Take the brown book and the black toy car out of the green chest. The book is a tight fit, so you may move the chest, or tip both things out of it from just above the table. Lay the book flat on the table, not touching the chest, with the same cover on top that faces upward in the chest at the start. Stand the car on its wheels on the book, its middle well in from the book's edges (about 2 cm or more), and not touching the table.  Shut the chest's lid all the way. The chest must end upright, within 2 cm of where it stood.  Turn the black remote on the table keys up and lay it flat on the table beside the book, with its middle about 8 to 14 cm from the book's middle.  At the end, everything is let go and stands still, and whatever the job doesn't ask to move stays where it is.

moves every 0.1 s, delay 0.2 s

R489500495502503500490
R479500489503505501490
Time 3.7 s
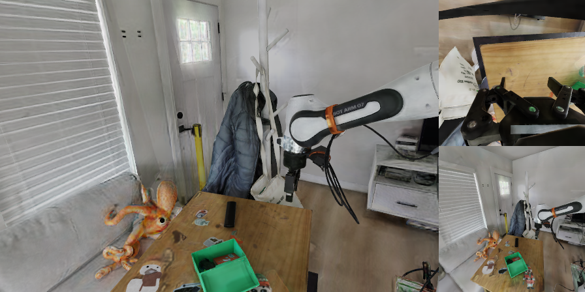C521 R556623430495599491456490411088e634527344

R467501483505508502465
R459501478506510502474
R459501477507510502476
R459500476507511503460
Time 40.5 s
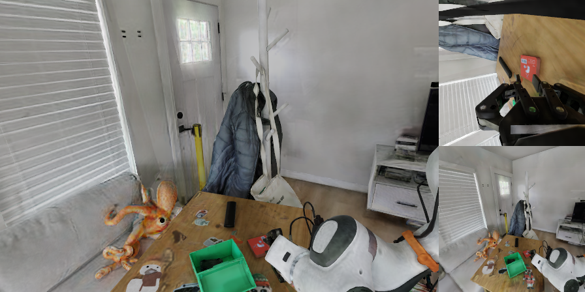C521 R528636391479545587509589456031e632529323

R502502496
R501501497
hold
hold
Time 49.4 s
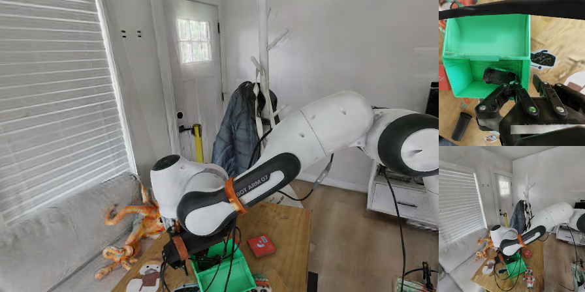C521 R473645378508600502408508463034e582543359

R507502501
R504502501
R501498500
R498494499
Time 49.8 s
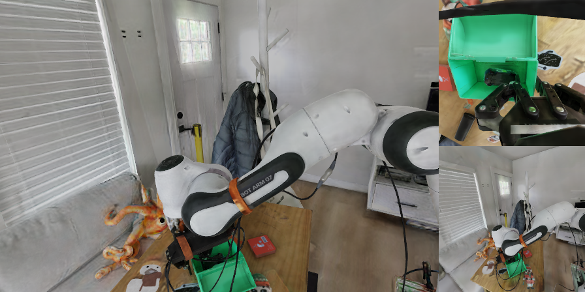C521 R475645379508600503407509463034e584542358

R497484499
R497474499
R500468499499500502500
R503464499498501501500
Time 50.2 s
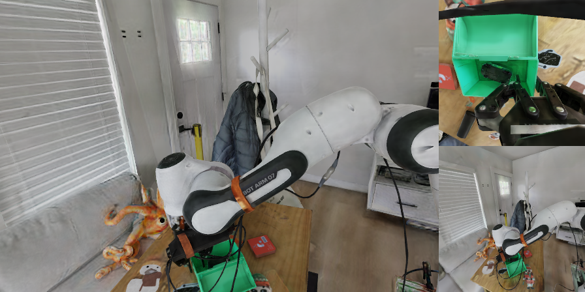C521 R475642380507600504407508463034e585541357

R509471500498504503515
R514480502499507504515
R520492504500509504533
R523500503500510504523
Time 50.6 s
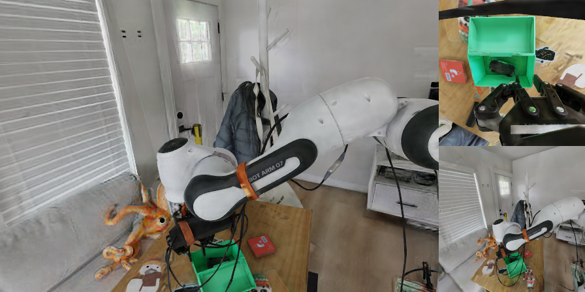C521 R477633380506600506406507465041e589538355

R520505501500509505520
R517506500500508506513
R512505499500506505500
R510504498499505505510
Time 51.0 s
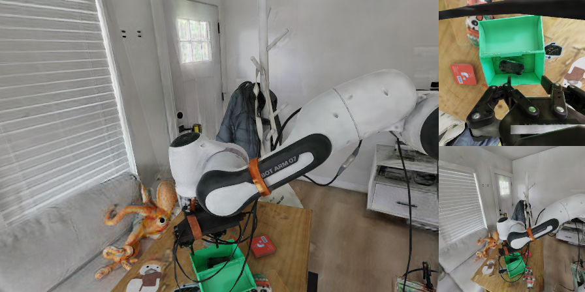C521 R483631383504600508404506474068e595535353

R508503498499505505510
R507503499499505505508
R507502499499505505500
R506502499499504504500
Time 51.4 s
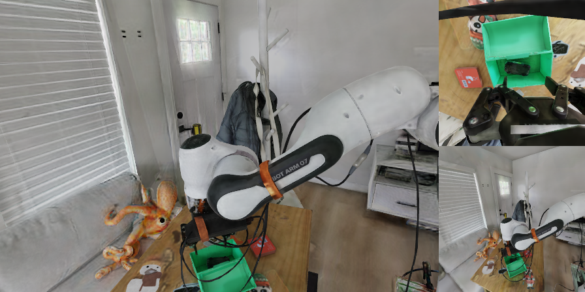C521 R487632383502600509402504479080e599533351

R503502498498503504500
R500501498498502504500
R498501498498501503500
R496501498498501503500
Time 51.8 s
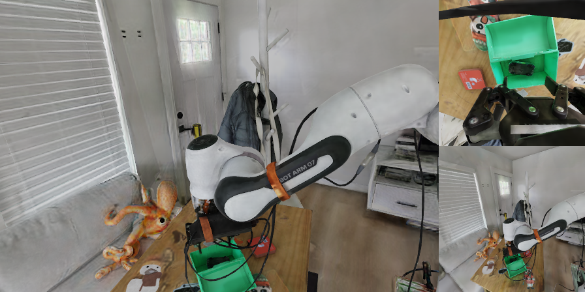C521 R489632384501599510402503482080e601532349

R495501497497501503500
R495501497497501503500
R496501498498501502500
R498501499
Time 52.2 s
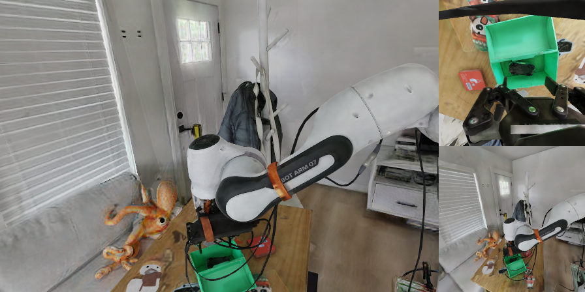C521 R489632384500600510402502483080e602531349

hold
hold
hold
hold
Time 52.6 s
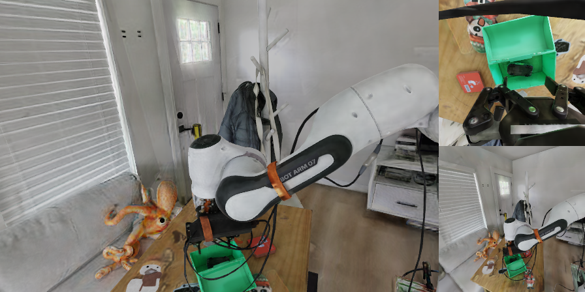C521 R489633383499600508401500484080e602531349

hold
R502502499498500500500
R504504498495502500500
R506511498493503499500
R507516498493503499500
R505521499495502499500
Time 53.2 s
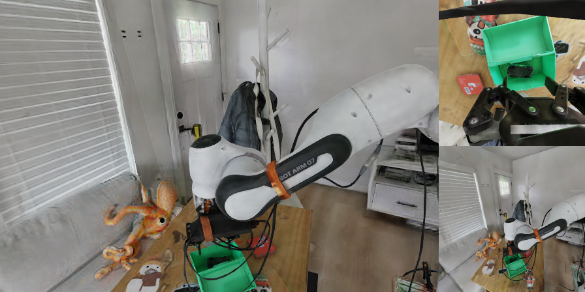C521 R489633383499600505401500485080e602531349

R502524500496501499500
R499523500
R497519501
R496516501
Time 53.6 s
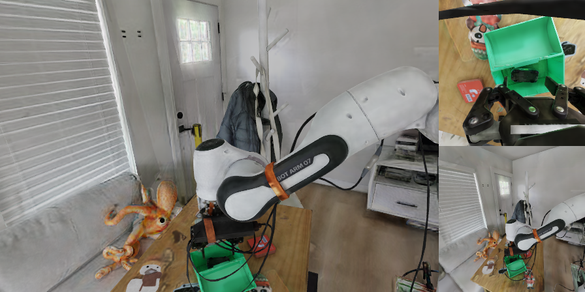C521 R491638382500600501401500488080e601532350

R496514501
R497513501
R497513502
R497510502
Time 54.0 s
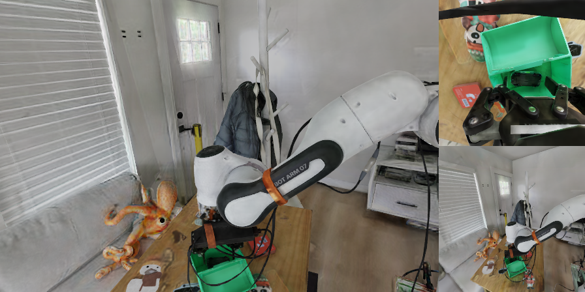C521 R491642382500600500401500488080e600532351

R497510502
R497510502
R497509502
R497507502
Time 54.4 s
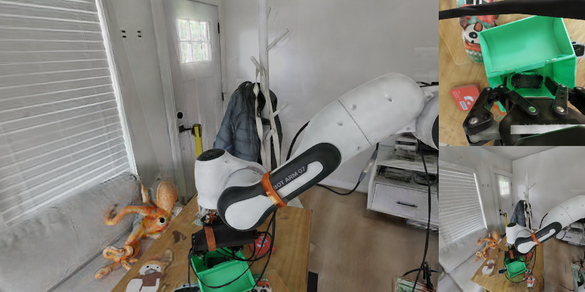C521 R491644382500600499401500489080e599533352

R497505502
R497504502
R497503502
R497502502
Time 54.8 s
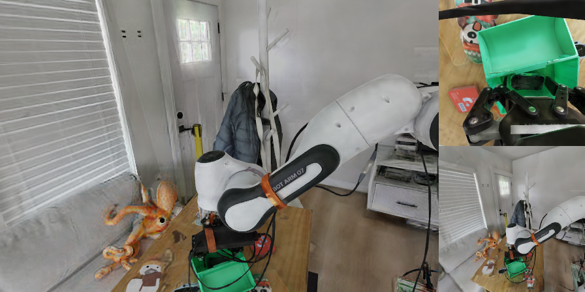C521 R491646382500600499401500489080e598533352

R497501502501499500460
R498499502501500500460
R498499502501500500460
R498499501501500500460
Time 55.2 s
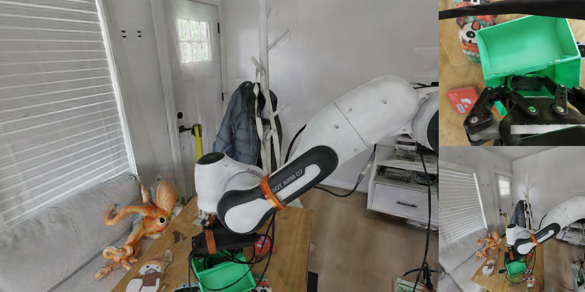C521 R491647383500600499401500488073e598533352

R499499500500500500460
R499499500500500500460
hold
hold
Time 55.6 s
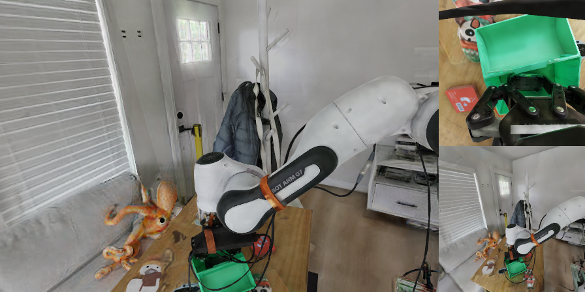C521 R491646383500600500401500488068e598533352

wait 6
R501494499
R501489499
R501475499
R502463499
R504455498499500499490
R505451497497500499490
R507459498493499499490
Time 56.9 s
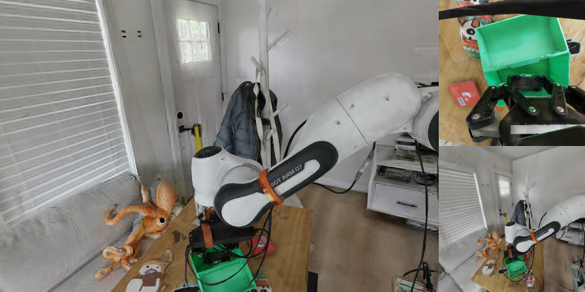C521 R489641384500600500401500488068e598533352

R508469499489499499490
R511482506483498499490
R513491512477497498490
R517496521473497498490
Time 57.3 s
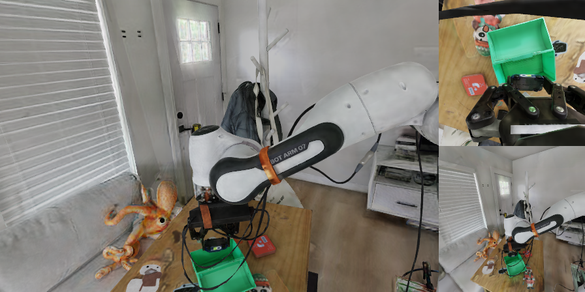C521 R491630384501600496401501487068e601532351

R518499527471496498490
R521501530471496498490
R524501530471496499490
R516500520478497500490
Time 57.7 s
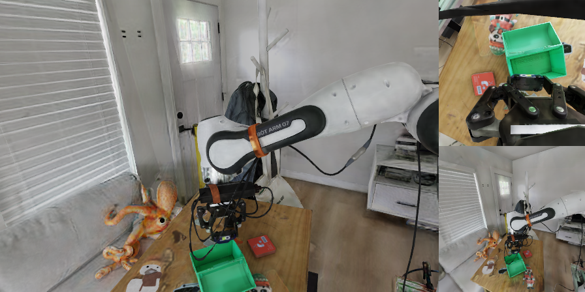C521 R498628391506596473401502485068e599534357

R519499516478497500490
R524499512477497499490
R519497507481498499490
R524500507480498499490
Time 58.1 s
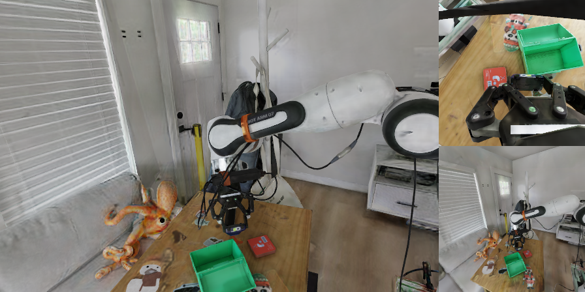C521 R506629399511587452402502481068e595538366

R529501505477498499490
R522500502481498500490
R524503501479498500490
R526505499477498499490
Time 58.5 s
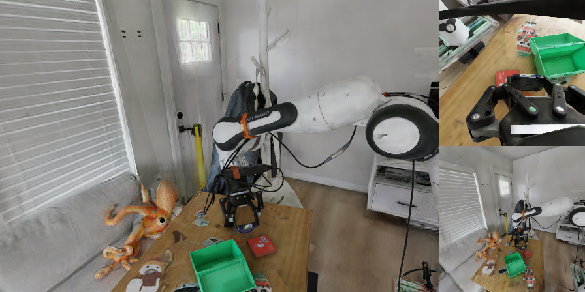C521 R516631402516576437402503478068e594542373

R518503497481499499490
R514507498481499499490
R511508498480499499490
R506504497484499500490
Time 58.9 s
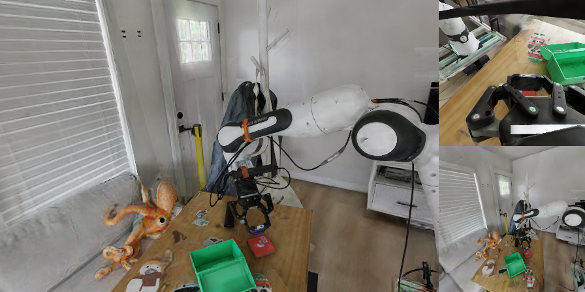C521 R525633403521562425403503476068e592547380

R503508500487500501490
R500508501489501501490
R499505501491501501490
R497505501493501501490
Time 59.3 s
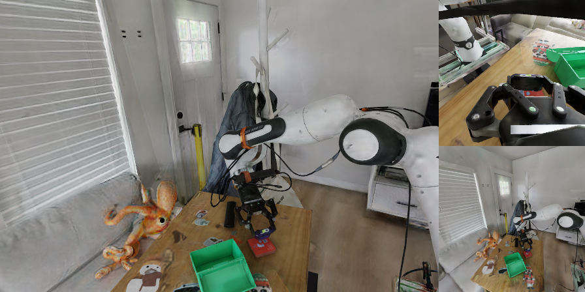C521 R529637402524551417404503473068e590552386

R495504502495501502490
R495504502497501502490
R495503502497501502490
R495503501498501502490
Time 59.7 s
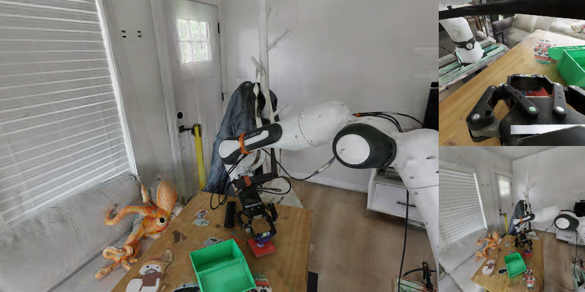C521 R529641402525546415404503473068e588556389

R495505501498501502490
R496503501498501502490
R496503501498502502490
R496503501499502502490
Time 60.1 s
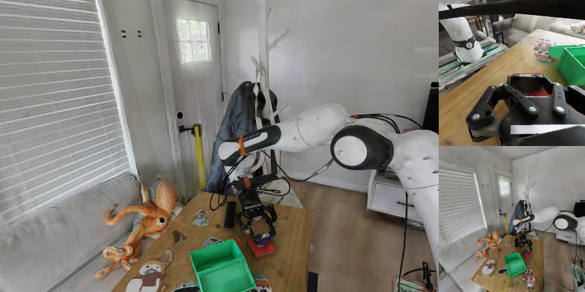C521 R529642403525546415404502473068e588557390

R496503501499502502490
R495503501499502502490
R496503501499502502490
R496503501
R496503501
R496503501
R496503500
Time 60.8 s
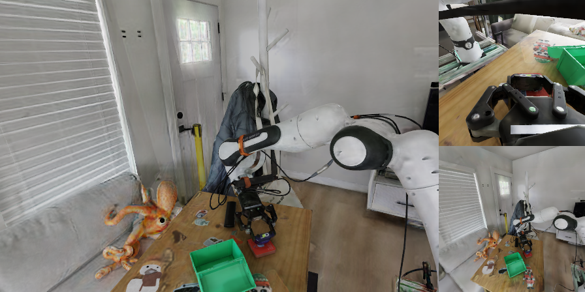C521 R529642403524545414404501473068e588557390

R496503500
R496503500
R496503500
R496503500
R497503500500500501514
R497503500500500501505
R497503500500500501505
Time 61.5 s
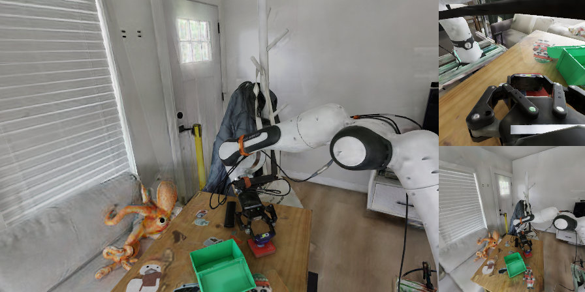C521 R529642403524545414404501474068e588558390

R498501500
R499497499
R499495499
R500494499
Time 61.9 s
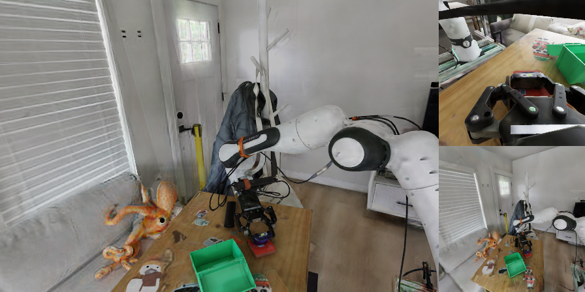C521 R528644403523545414403500474072e587558391

R501495499
R502496499
R503496499
R503496498
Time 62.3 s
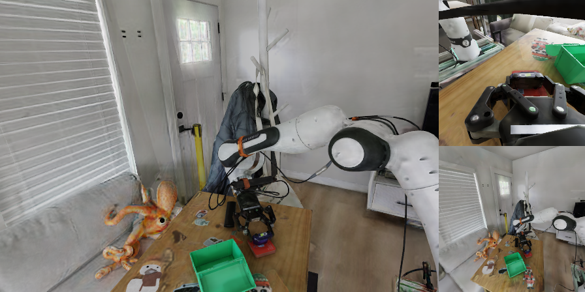C521 R527644403523545414403499474072e587559391

R503497498500500499514
R503498499500500499514
R502498499500500499512
R502499499
